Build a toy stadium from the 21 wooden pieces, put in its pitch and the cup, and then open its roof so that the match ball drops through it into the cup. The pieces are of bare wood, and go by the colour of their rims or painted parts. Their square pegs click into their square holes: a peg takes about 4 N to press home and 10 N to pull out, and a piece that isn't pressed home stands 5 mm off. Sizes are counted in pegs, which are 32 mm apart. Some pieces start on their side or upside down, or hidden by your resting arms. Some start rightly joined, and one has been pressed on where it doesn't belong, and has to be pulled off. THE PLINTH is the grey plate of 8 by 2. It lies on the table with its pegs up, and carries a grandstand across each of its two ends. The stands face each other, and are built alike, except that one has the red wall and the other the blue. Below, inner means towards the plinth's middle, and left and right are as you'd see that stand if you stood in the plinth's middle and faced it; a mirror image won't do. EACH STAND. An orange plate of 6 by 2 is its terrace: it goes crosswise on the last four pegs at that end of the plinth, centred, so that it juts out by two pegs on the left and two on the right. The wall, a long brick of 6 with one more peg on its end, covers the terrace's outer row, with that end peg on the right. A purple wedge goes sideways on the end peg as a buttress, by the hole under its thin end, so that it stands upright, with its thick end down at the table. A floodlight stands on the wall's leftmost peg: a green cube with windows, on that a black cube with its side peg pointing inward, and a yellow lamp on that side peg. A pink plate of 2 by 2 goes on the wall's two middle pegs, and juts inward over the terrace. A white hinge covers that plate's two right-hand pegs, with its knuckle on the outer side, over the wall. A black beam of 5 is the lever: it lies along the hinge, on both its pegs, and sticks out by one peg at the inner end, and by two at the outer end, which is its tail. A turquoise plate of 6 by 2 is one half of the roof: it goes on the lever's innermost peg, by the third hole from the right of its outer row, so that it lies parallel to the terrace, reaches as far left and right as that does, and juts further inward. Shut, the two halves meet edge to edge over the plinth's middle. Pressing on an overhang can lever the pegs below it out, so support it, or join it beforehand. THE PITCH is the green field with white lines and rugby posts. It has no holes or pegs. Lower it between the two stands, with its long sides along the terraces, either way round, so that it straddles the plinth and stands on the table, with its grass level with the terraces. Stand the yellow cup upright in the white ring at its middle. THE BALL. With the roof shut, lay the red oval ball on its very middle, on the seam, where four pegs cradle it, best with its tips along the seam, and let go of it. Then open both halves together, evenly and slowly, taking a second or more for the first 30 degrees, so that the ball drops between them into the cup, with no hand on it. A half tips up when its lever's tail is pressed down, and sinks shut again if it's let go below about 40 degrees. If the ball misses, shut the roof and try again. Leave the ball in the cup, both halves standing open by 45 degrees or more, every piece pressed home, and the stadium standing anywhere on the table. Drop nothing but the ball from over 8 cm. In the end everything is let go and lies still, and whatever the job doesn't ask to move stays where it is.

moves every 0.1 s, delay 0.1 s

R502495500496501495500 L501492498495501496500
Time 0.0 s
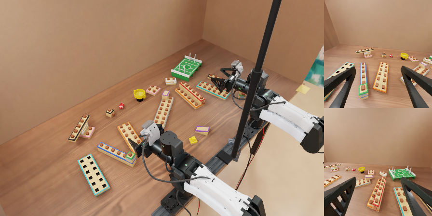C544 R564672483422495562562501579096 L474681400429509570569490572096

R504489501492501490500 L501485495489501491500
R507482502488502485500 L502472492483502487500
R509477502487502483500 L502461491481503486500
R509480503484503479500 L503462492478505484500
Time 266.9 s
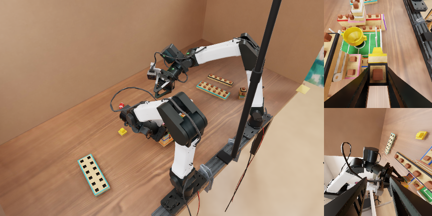C544 R492668440442533426508593534049 L502702419553570547566500425031

hold
hold
hold
hold
R499507514502504497500 L501499501500500499521
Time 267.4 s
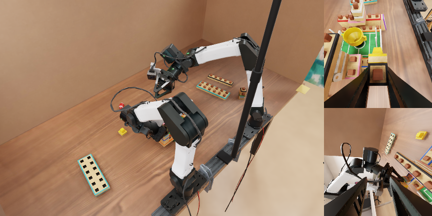C544 R492668440442533426508593534049 L502702419553570547566501425031

R499513528503509495500 L501499501500500499521
R500521548506514493500 L500500500500500500513
R502525563508518491500 L498505499
R508531571510519489500 L488496492497500503500
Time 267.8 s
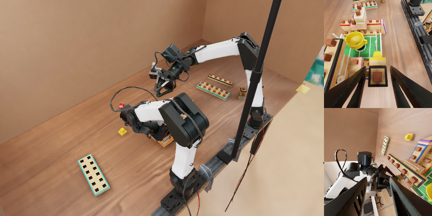C544 R493673448438539432520592534049 L503700420554568550566502425050

R511531573511519488500 L480485485498500504500
R518529573512518488500 L466471484497499505500
R523527572512517488500 L459463487497500506500
R530525569512516488500 L453465497487494506500
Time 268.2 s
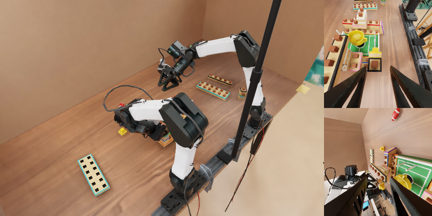C544 R499683471434555449544584533049 L499692414555568548569494428050

R535524567511515487500 L450473504476487504500
R541523564510514485511 L451485509468479502500
R545523562510513485511 L452495509464472501500
R550522557510512484505 L455505510463467501509
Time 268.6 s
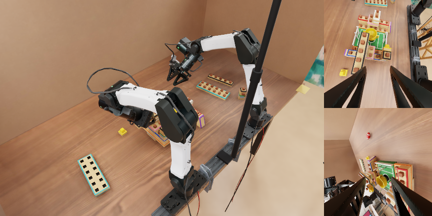C544 R510691489436567463562574528054 L486680416549575544576487436050

R555521553508511483500 L457509511463464501509
R560519548507510482500 L458513513464461502500
R563519545506509482500 L457516514466459504500
R567518538504508482500 L457521517469457507500
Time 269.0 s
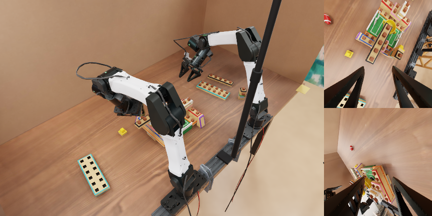C544 R528697505446580475578559520059 L473679421537587532591472469058

R569517534503508481500 L456523519471455509500
R573514527501507481500 L456529521474454510500
R575513523499506481500 L455534523476453513500
R577510516497504481500 L459547521478453513500
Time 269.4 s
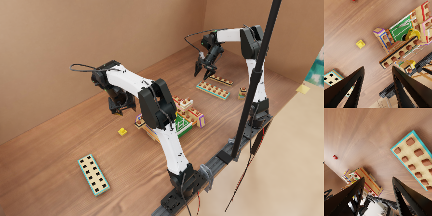C544 R554703516463590478592539506059 L461685430520596518595476520058

R578510512496503481500 L462557521479453513500
R579507504494502481500 L474565510481461510500
R579505499493501482500 L483569500483470508500
R579503492491500483500 L488554493488480507500
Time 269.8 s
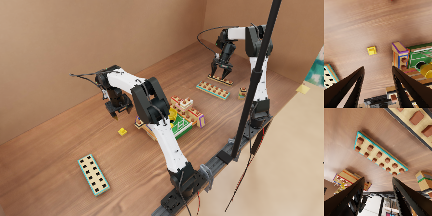C544 R579705517479593470598520495059 L453701438506599509581490558058

R578501488489500484500 L489541491491487506500
R571502479486499486500 L491525493493492505500
R564504473484498488500 L493518493494495504500
R544506478490496492500 L494515493494497504500
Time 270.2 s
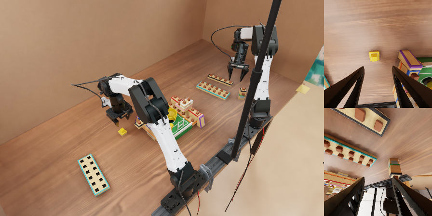C544 R603704512491590456599504488059 L451710438503600506573494568058

R528507482496496495500 L495514493494498503500
R515506487498496497500 L495513494494499503500
R508502493500497498500 L495512495494499504500
R505499497502498499500 L496512495495499503500
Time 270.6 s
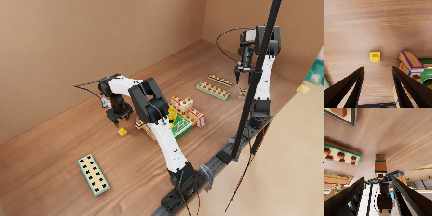C544 R611706507495586450599499489059 L451711437502600505572495569058

R505499498 L498510495495499502500
R504499498 L499506497
R504498497
R503497498
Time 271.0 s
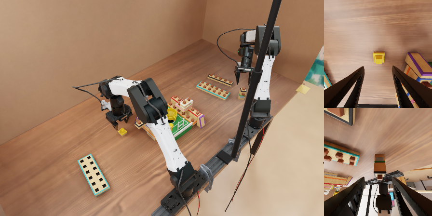C544 R611707507496586450599499490059 L450714435499600500571500570058

R502496500
R501497501 L501499502
hold
hold
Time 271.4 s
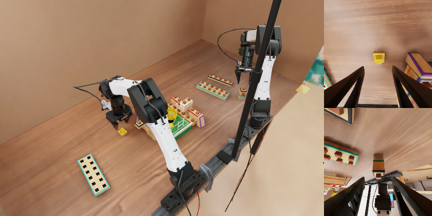C544 R612706507497587451600499491059 L450714435499600500572501570058

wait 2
R499507496 L500508501
R498515491 L501517501501500499500
R498519487 L502525500
R497520486 L504529497500500497500
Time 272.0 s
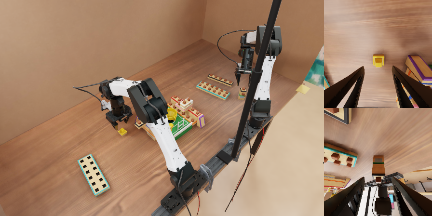C544 R612709505497588452600499491059 L449716437498600501572501570059

R497517488 L504525497
R496514490 L503520497
R497509493 L503514498
R497506495 L502511498
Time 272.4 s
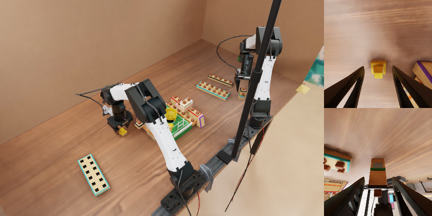C544 R612715502497587452600499491059 L449723436498600501572501570059

R497503498 L502507498
R497501499 L502504498
R497500500 L503503498
R497500500 L502503499
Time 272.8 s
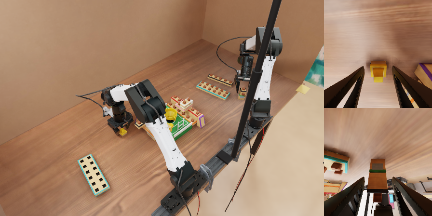C544 R612717500497587451600498491059 L449726436499600500572501570059

R497500500 L502503498
R498500500 L502502499
L502502499
hold
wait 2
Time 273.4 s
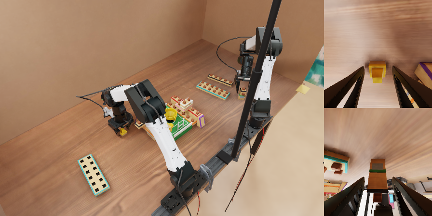C544 R612717500497587451600498491059 L450726436500600501572500570059

hold
hold
R499500500500500499460 L500500499500500500460
R499500500500500500460 L500500499500500500460
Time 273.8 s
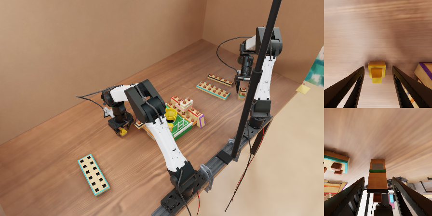C544 R612717500497587451600498490049 L450726436500600501572499570048

R499500500500500500481 L500499500500500500481
R499500500500499500489 L499499500500500500488
R500500500500499500489 L499499500500500500489
R500500500500499500489 L499499500500500500489
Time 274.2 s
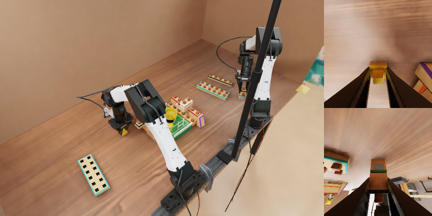C544 R612717500497587451600498490031 L451726436500600501572499570030

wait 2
R498483504501500500490 L495473506503500503490
R497467508503500501490 L492448511505500505490
R477458518507507501490 L499429522512499503490
R457459528512513501490 L505417532520498502490
R435465526510519503490 L525421540527496494490
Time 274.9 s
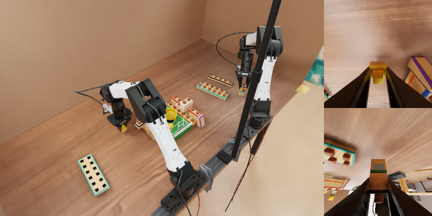C544 R608708503497589455599498490031 L451718437502600502572497570030

R425468521508524505490 L541431544531494487490
R420469514505527507490 L556438547533495481490
R419468509503528509490 L564441546534497476490
R418466502500528511490 L568440542534499473490
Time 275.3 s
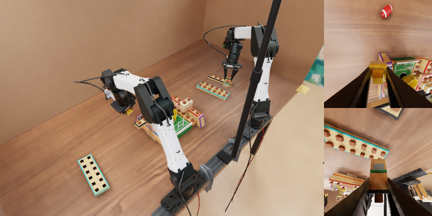C544 R585699508488593465597503474031 L460700449511594531567470568031

R418465497497527512490 L571438537533501470490
R419463490494526513490 L575436529531505468490
R420462485491524513490 L578434523530508466490
R423460477488522513490 L580434514527512466490
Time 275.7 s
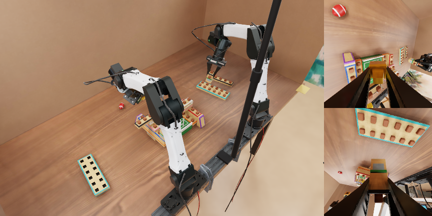C544 R560690505473591468589511455031 L478686462533573560556434550031

R425459472486520514490 L581434506524515465490
R430458465483518513490 L577445503519515469490
R433457460480517512490 L573455502514515473490
R442462457478514510490 L560480506504510479490
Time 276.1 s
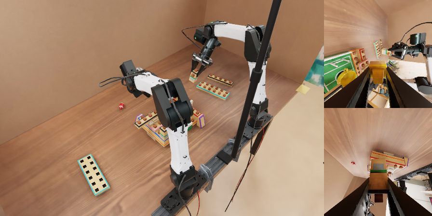C544 R536681494458583463580514442031 L499671468557543570539411522031

R449467455477512508490 L546501511497506484490
R463481461478510505490 L528504507495503489490
R474493467480508502490 L515504502494501492490
R488499479484506499490 L508503499495500494490
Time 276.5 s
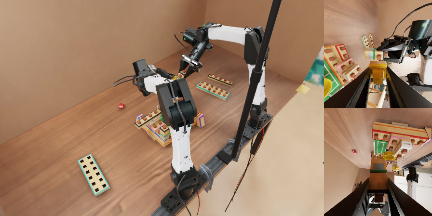C544 R521674481449572454574509433031 L512670472567533567529406517031

R495499489489504499490 L506501498497501496490
R497497496494503500490 L506501498498501497490
R498498498496502501490 L506500498
R498497499497501501490 L505501498
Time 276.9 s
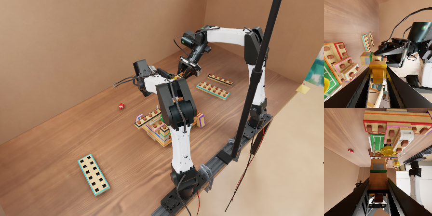C544 R519675477448569450571502430031 L513670472567533567527406520031

R498496498497501501490 L504499499
R498497499 L504499499
R499497499 L502499500
hold
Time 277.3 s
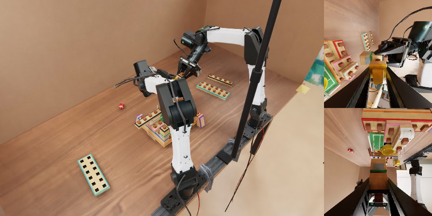C544 R519674477448568449570501429031 L513670472568532566525405521031

hold
hold
hold
L500500500501501499490
L500501500501501498490
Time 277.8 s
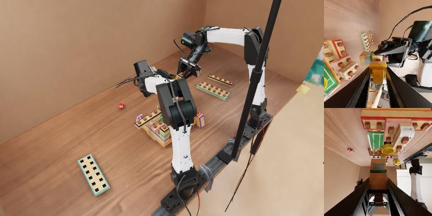C544 R519674477447567448570500429031 L514670472568532566525405520031

L502502501
L503504501500501497490
L503505502
L503506501498501498490
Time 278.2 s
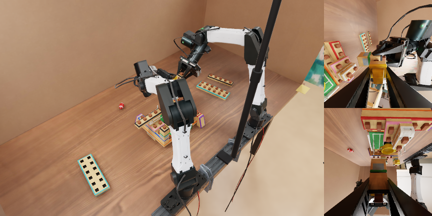C544 R519674477447567448570500429031 L514670472569529566524405517031

L502505500
L501504500
L500503500
L500503500
L500503500
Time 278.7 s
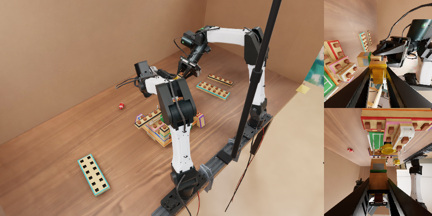C544 R519674477447567448570500429031 L515670472570529565523404518031

hold
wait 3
L501500502
L503501504500499501490
L504501505500499502490
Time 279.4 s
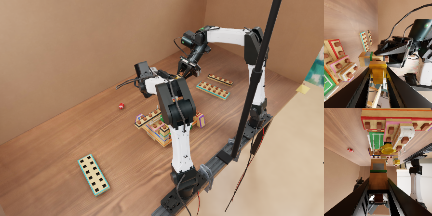C544 R519674477447567448570500429031 L515671472570530565523404519031

L504500506500498503490
L501501505500498502490
L501500504
L500499503
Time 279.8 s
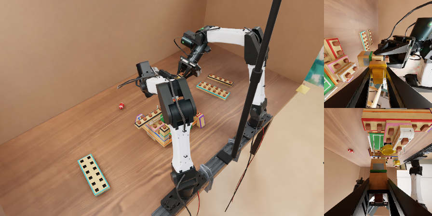C544 R519674477448568449570501429031 L516672473570530564523405520031

L500499503
L501499503
L501499503
L500500503
R499499498
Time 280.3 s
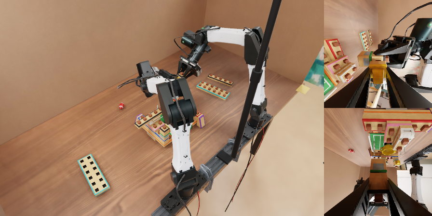C544 R519674477447568449570501428031 L516672473570530565523405520031

R499499498
R499499498
R499499498
R499499498
R499499498
R499499498
R499499498
R499500498 L496499500
R499500498 L493498499502500500490
R499500498 L492498499
R499500498 L492498499
R499500498 L494498499
R499500498 L497498500
R499500498 L496498500
R499500498 L495499499
L496500498
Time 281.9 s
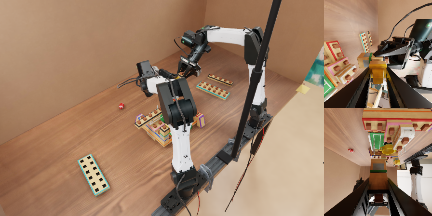C544 R518674477447567448570501429031 L516671474569530566524405518031

R502502503 L495500498
R502502503 L494500499
R502502503 L494500499
R501502503 L496500499
R501502503 L497500499
R502502503 L497500499
R501502503 L498500499
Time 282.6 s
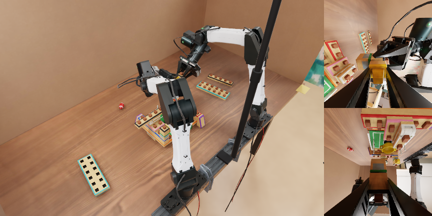C544 R518673476447567448571501429031 L516671474570530565524405518031

R501502503 L498500499
R501502503 L498500499
R501502503
R501502503
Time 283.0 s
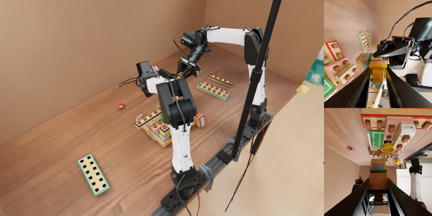C544 R518673476447567448571501429031 L516671474570529565524404517031

R501502502
R501502502
R501502501
R500501501 L502501501
R500500499500500500490 L505501502
R496493493498498504490 L511504503499501500490
R492486487495496507490 L517507504498502501490
R488479481493495510490 L520509504497501501490
R485473476492493513490 L521512503496500502490
